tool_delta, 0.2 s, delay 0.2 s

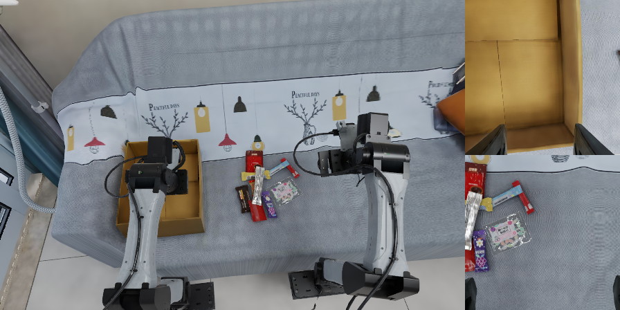R 280 681 394, -6 88 47, 99 1 12, 98. L -192 741 359, 0 93 37, 100 -1 4, 49. Camera 985, -2 85 53, 100 3 0

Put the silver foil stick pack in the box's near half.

L506554545503490501499
